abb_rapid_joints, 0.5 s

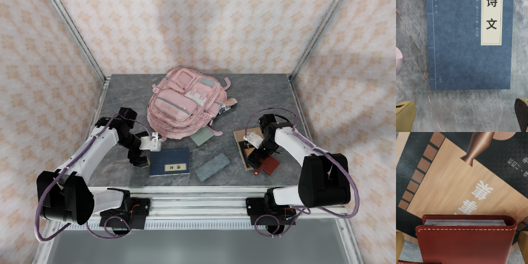R joints 5 81 45 -54 1 -40, 211 -289 31, -1 -1 -100, 71 -70 0, 97. L joints -5 75 53 -64 19 78, 205 212 97, 1 -34 -94, -100 -6 1, 84. Camera -114 0 849, 49 0 -87, -1 -100 0
T_ROB_R: MoveAbsJ [4.7,81.2,45.2,-53.8,0.7,-40.4], vmax, fine, tool0;
T_ROB_R: g_MoveTo 97.1;
T_ROB_L: MoveAbsJ [-5.3,75.0,53.1,-63.8,19.4,78.3], vmax, fine, tool0;
T_ROB_L: g_MoveTo 84.4;

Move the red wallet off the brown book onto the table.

T_ROB_R: MoveAbsJ [4.0,82.2,45.2,-53.1,0.7,-40.6], vmax, fine, tool0;
T_ROB_R: g_MoveTo 82.1;
T_ROB_L: g_MoveTo 83.9;
